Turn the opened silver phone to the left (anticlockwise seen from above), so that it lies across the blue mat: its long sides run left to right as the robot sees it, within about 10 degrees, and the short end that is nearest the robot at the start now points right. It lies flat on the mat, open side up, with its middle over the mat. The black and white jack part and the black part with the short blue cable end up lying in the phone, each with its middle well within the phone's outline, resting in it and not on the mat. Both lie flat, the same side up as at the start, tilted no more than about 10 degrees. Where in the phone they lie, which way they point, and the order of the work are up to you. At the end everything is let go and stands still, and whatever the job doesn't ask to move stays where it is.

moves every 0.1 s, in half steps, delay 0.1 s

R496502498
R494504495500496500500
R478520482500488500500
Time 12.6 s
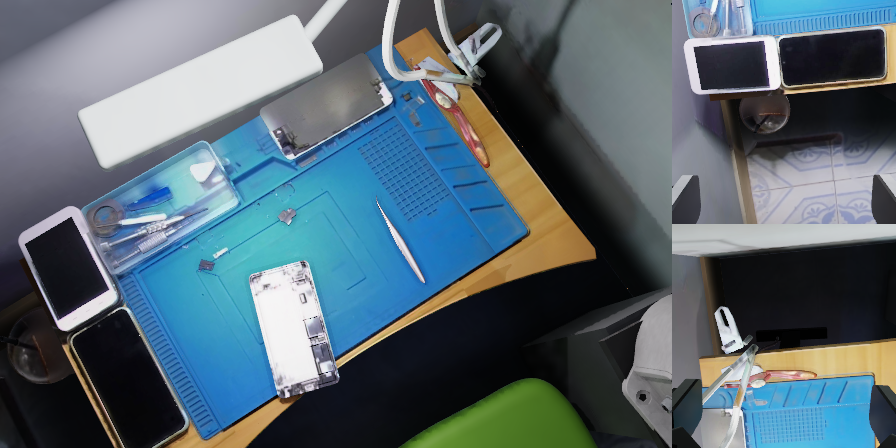C578 R564637333499600503544503410085e617556224 L425639263499600498543499410085e477555157

R461534466500480500500
R432564440500464500500
R411588420500454500500
R398612397497444501500
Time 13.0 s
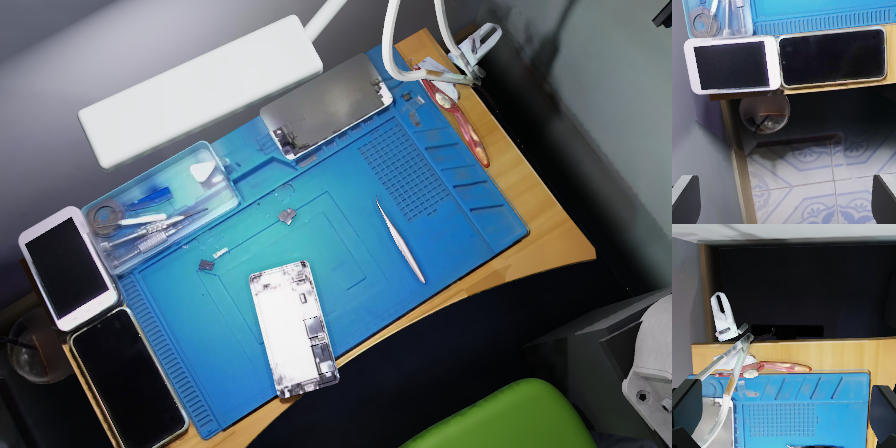C578 R558641329500600503553503415085e618556225 L425639263499600498543499410085e477555157

R395626386497440501500
R397634381497438501500
R397638381497438501500
R400640380496438500500
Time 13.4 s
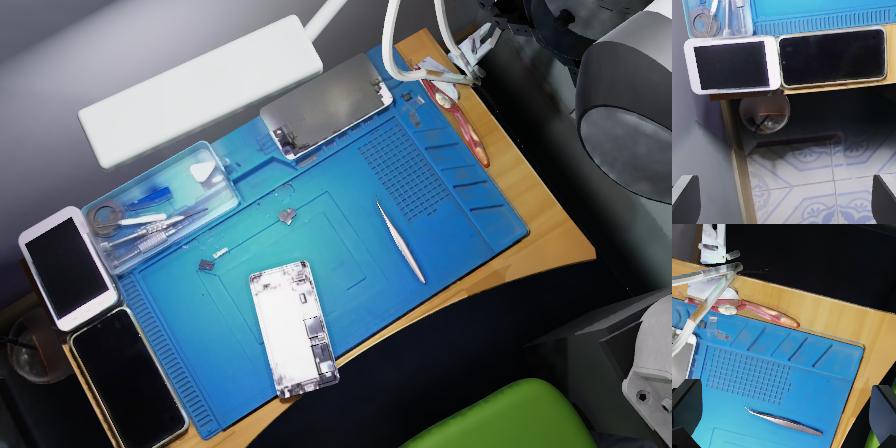C578 R543657313499600503575503434085e620554229 L425639263499600498543499410085e477555157

R399642382496438500500
R397642381495438497500
R395644382495438497500
R391640385493440496500
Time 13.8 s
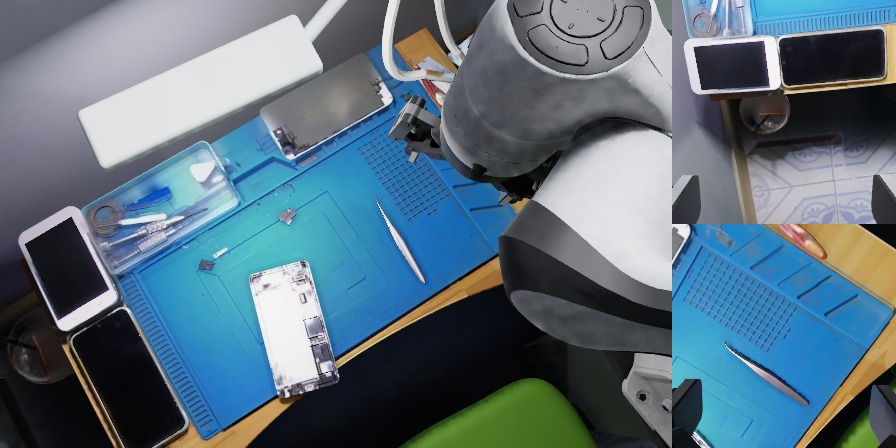C578 R528675296498600504592504460085e613550240 L425639263499600498543499410085e477555157

R389636388491440495500
R380616397491440495500
R371598406492438494500
R366572419494440495500
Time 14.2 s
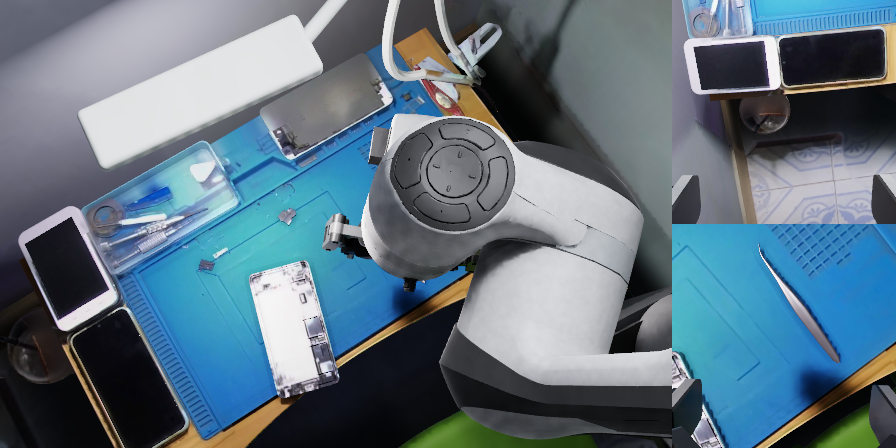C578 R514691280498600503599502489085e593547253 L425639263499600498543499410085e477555157

R364552427493442496500
R380536440493452496500
R398526449495458497500
R432520467496470495500
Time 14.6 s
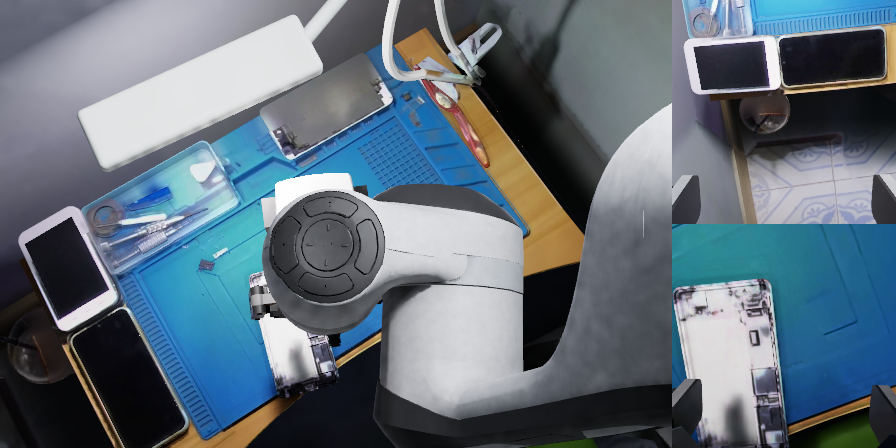C578 R496696270498600501599502516085e576550263 L425639263499600498543499410085e477555157

R461518480498480495500
R482514491498488495500
R494512495499490493500
R499510497499492493500
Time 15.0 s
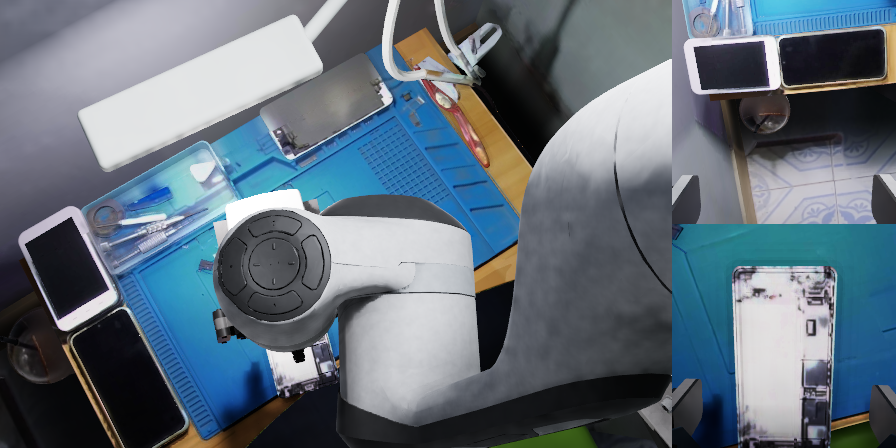C578 R489698267498600500597502524085e570552265 L425639263499600498543499410085e477555157

R501508498500494496500
R501508498500494496500
R501508498500494496500
R501508498500496496500
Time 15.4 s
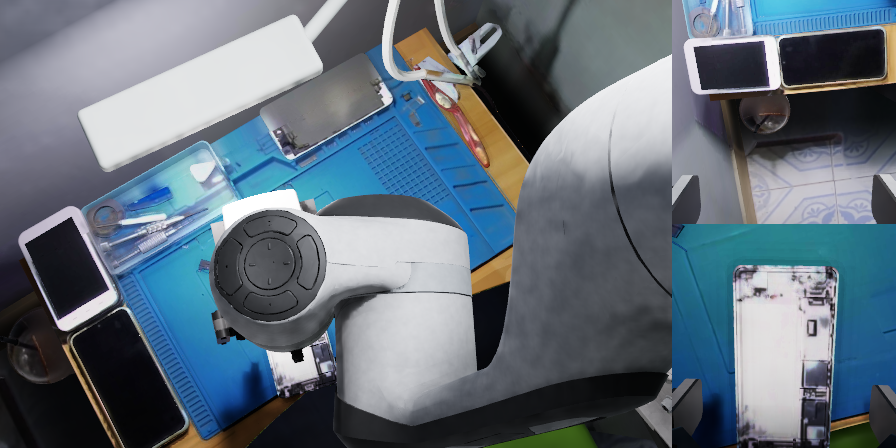C578 R489698267499600500597501526085e570553266 L425639263499600498543499410085e477555157

R499506497
R499504497
hold
hold
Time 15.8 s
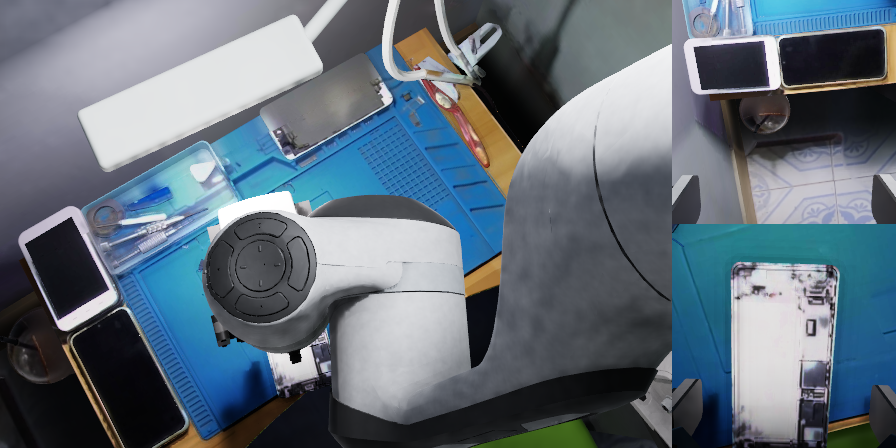C578 R489699266500600500596500527085e569553266 L425639263499600498543499410085e477555157

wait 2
R500500500
R498502499500502500500
R497510496500504500500
R496520495500508500500
R497538494500508500500
R494550495500510500500
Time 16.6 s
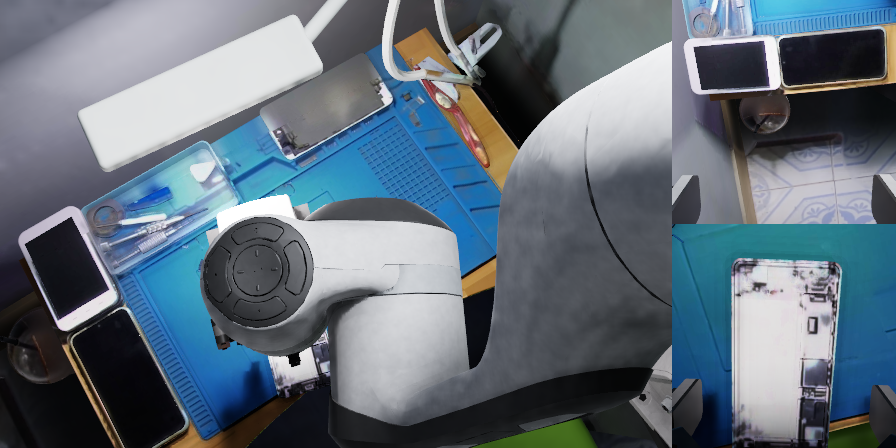C578 R489700266501600500596499527085e567554267 L425639263499600498543499410085e477555157

R493546496499508502500
R490546497498508504500
R488540498499508506500
R488536498499506506500
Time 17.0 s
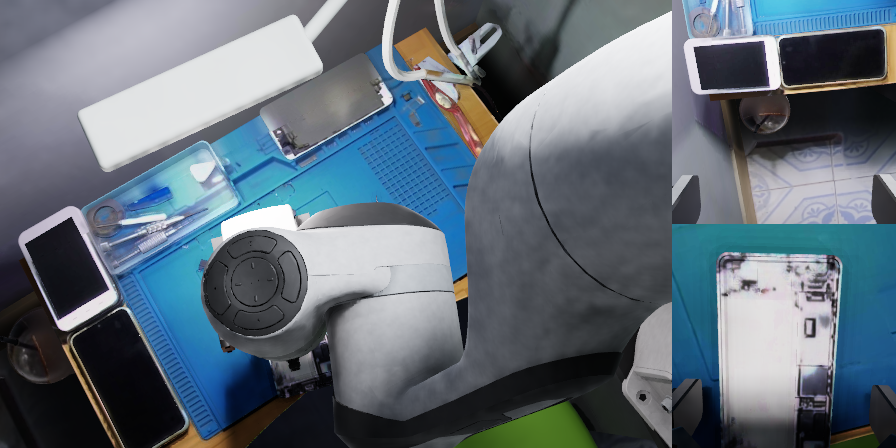C578 R490706265503600500596497526085e563556269 L425639263499600498543499410085e477555157

R488532496499506506500
R490522497499506506500
R490520497499506506500
R489520499499506506500
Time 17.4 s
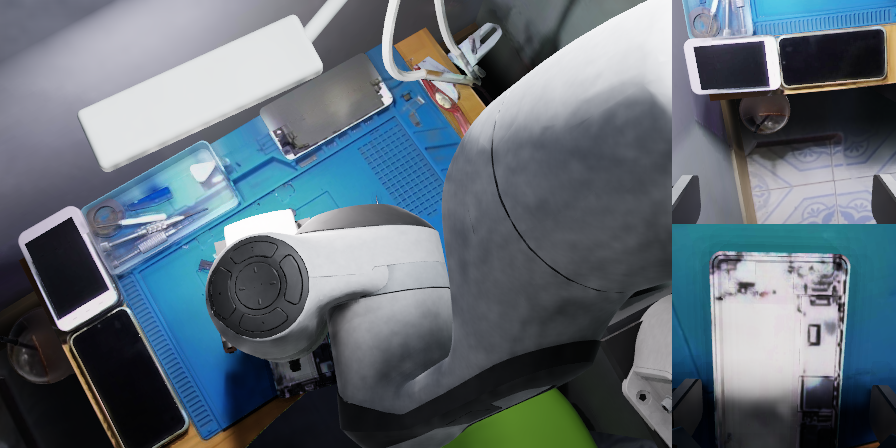C578 R490710265503600500597497526085e559558270 L425639263499600498543499410085e477555157

R489522499499506506500
R489518499499506506500
R490516497499506506500
R490512497499506506500
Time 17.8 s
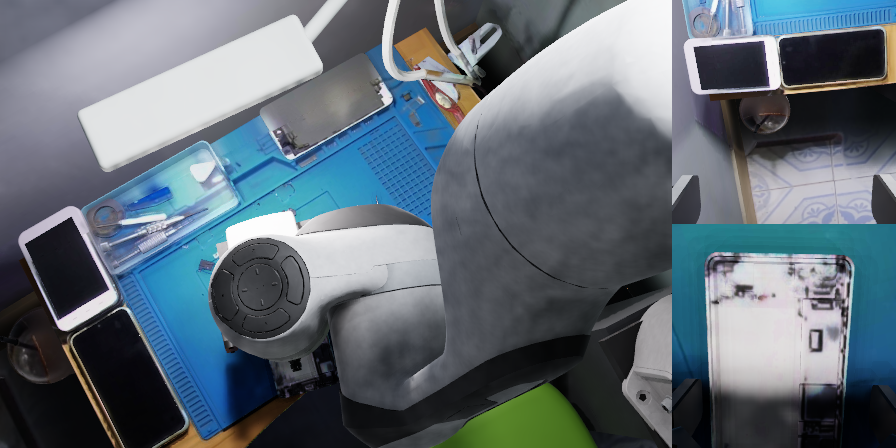C578 R490712266502600501597497526085e558560271 L425639263499600498543499410085e477555157

R490508497499506506500
R490506497499506506500
R490504497499506506500
R490502497499506506500
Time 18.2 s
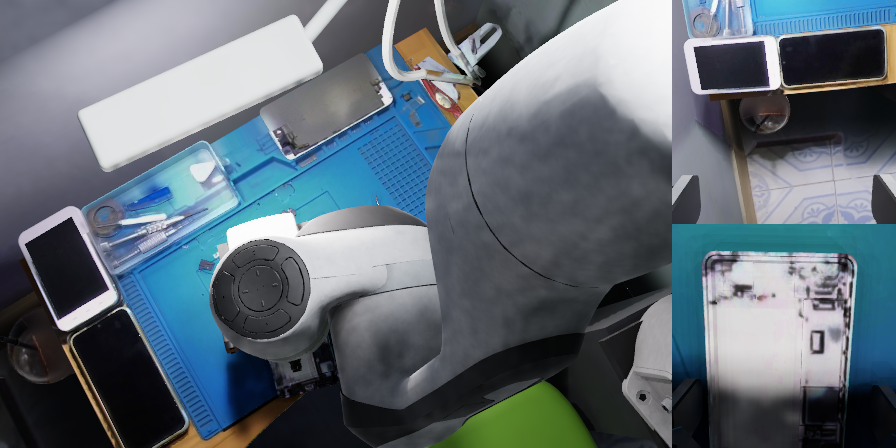C578 R489713265502600500597498525085e557560271 L425639263499600498543499410085e477555157

R492502498
R496502498
hold
hold
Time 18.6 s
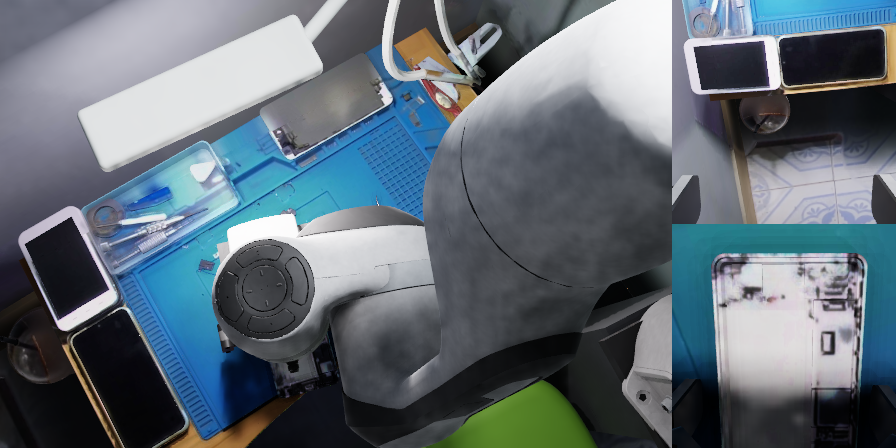C578 R488714265500600500597500523085e556561271 L425639263499600498543499410085e477555157

hold
hold
hold
R502498501501500498460
R502498501501500498460
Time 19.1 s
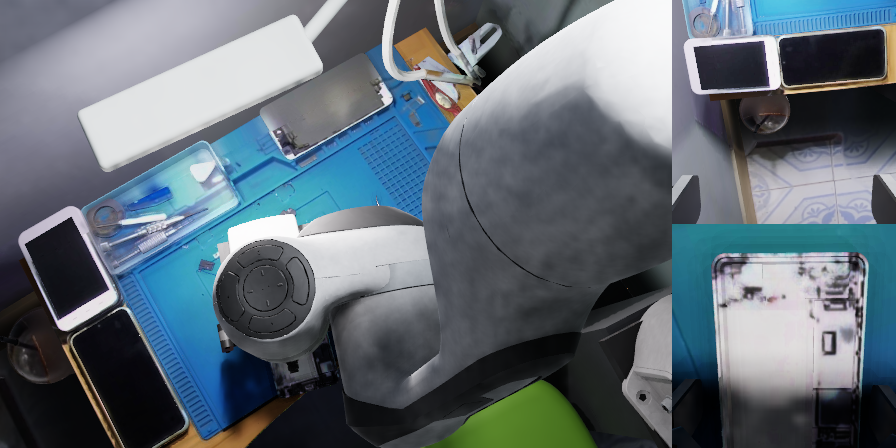C578 R488714265500600500597500523083e556561271 L425639263499600498543499410085e477555157

R502498501501500498460
R504500502499500497460
R506498501499500497460
R506494501499500497460
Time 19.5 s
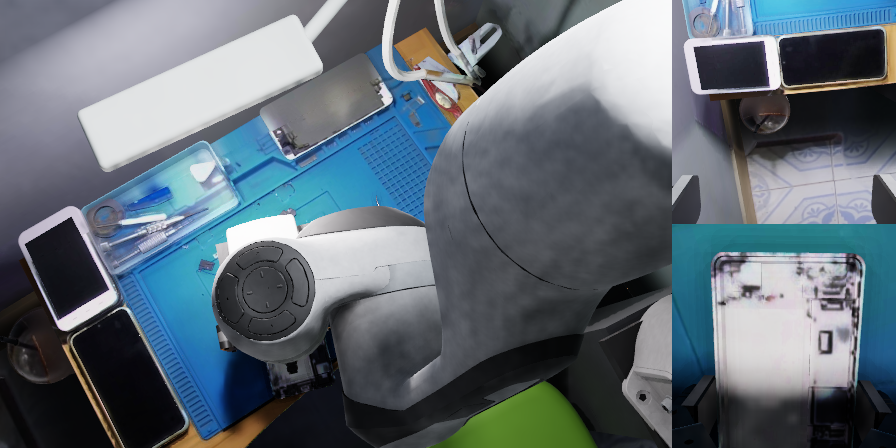C578 R488713265499600500597501523068e556560271 L425639263499600498543499410085e477555157

R506484501499500497460
R506474501
R506472501499488497490
R508468502499480497490
R509472505499456497490
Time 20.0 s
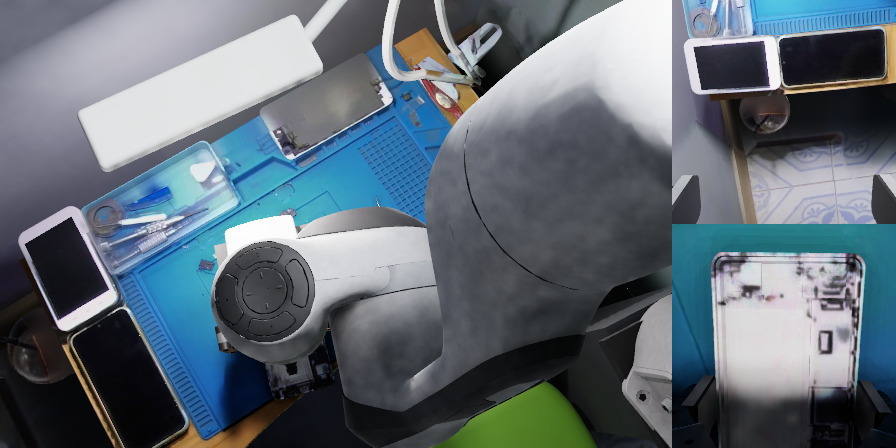C578 R487712265499600500597501525068e557560271 L425639263499600498543499410085e477555157

R511476506500438496490
R514480507500422496490
R514484507502412496490
R513486509502406496490
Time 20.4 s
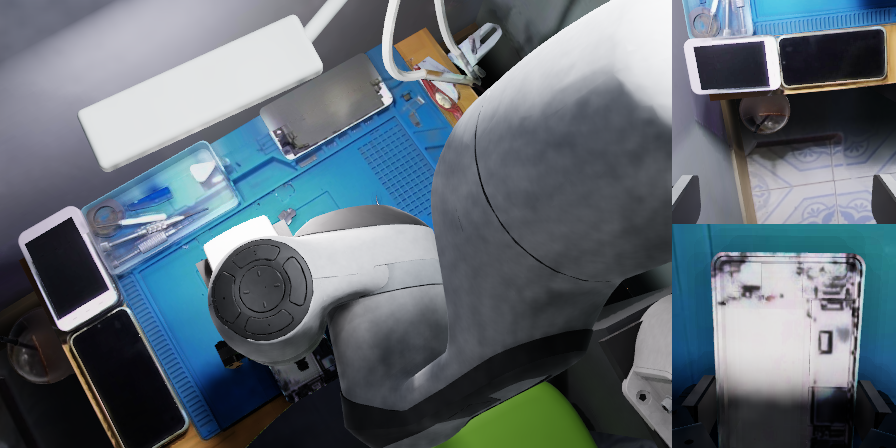C578 R487711264499600499586501551068e558560272 L425639263499600498543499410085e477555157

R513488509502404496490
R513488509502404496490
R511490508502402496490
R512492506502402496490
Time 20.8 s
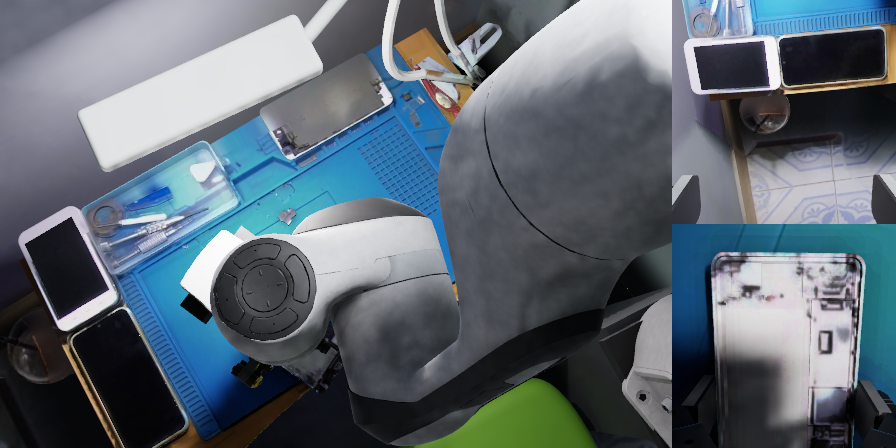C578 R487710264498600500554501584068e559559275 L425639263499600498543499410085e477555157

R512494506502402496490
R512496506500402496490
R511498506501402494490
R510500507501406494490
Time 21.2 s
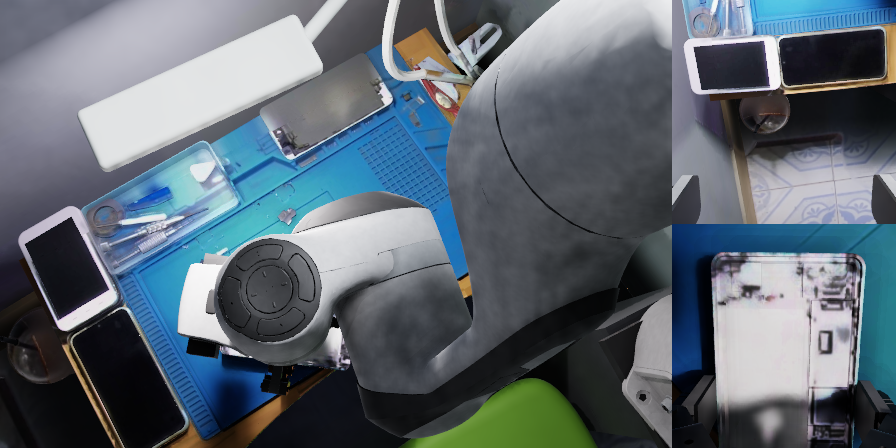C578 R488709264498600500509500600068e560559277 L425639263499600498543499410085e477555157

R508502506500408496490
R506506505500426496490
R503512506500442496490
R503516506500462496490
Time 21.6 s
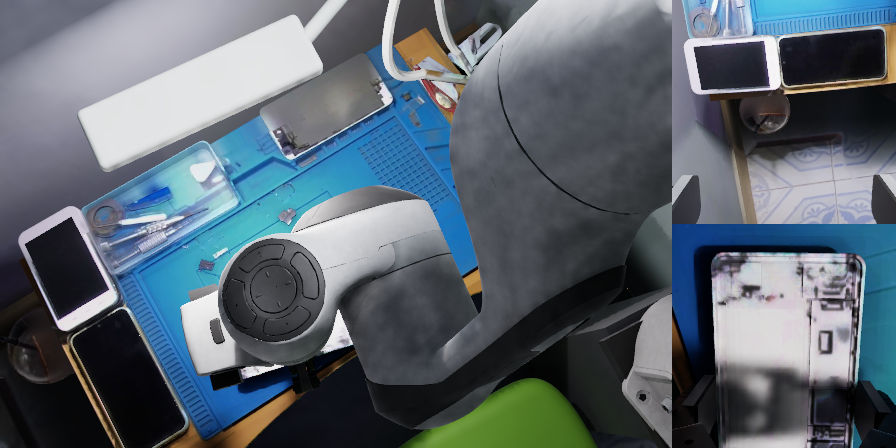C578 R489710265498600500469499595068e561560280 L425639263499600498543499410085e477555157

R500520504500476496490
R497518505500486496490
R495516509499490497490
R494512511499492497490
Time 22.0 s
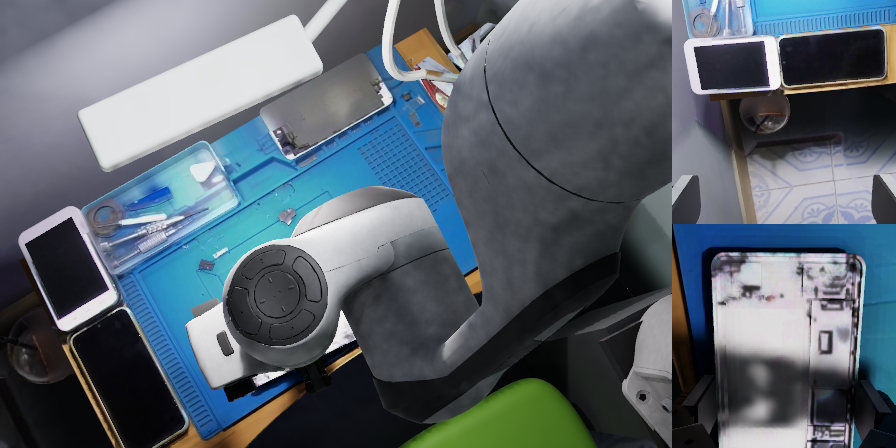C578 R490712264499600500459499591068e559561282 L425639263499600498543499410085e477555157

R494506508499494497490
R494504508
R492500507
R494500508501494498490
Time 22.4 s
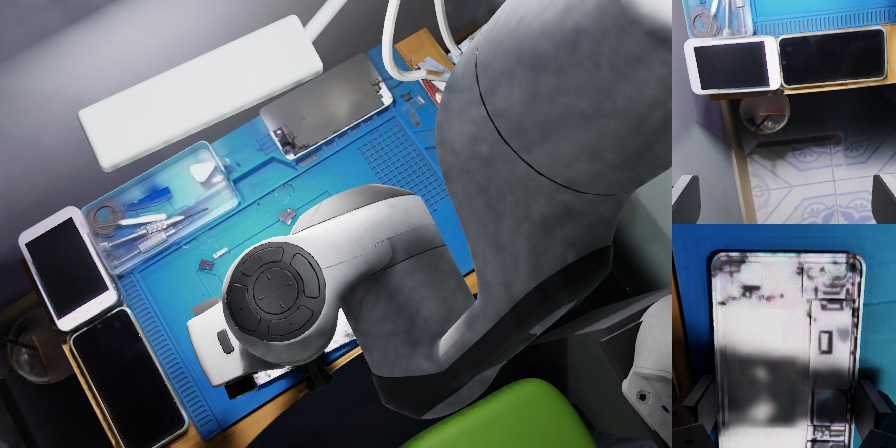C578 R490713264499600500458500591068e559562283 L425639263499600498543499410085e477555157

R495500506
R499502506
R502502505
R503502504
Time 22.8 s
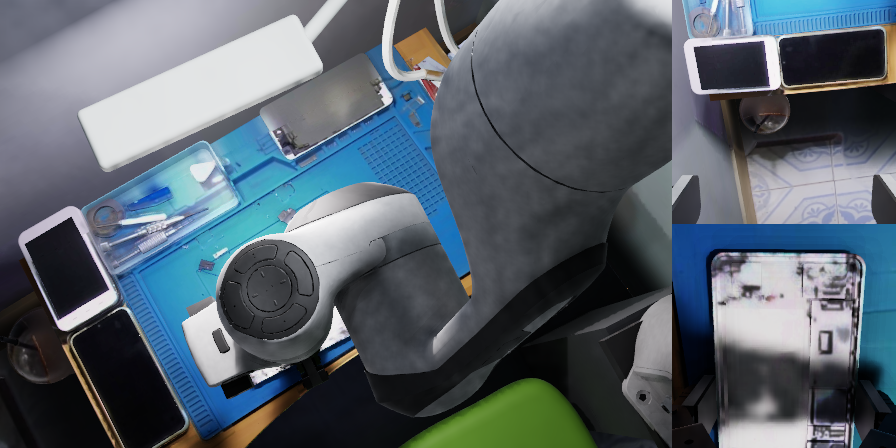C578 R488713265499600500456500590068e558562283 L425639263499600498543499410085e477555157

hold
hold
R504500502499500497518
R504500502498500499518
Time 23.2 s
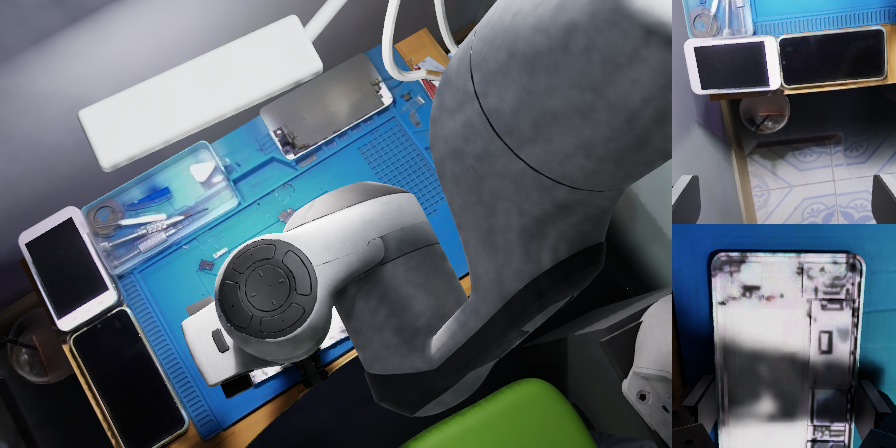C578 R488713265500600500456500590068e558563283 L425639263499600498543499410085e477555157

R503500499498502499518
R501498498498502499511
R501494494
R499488493
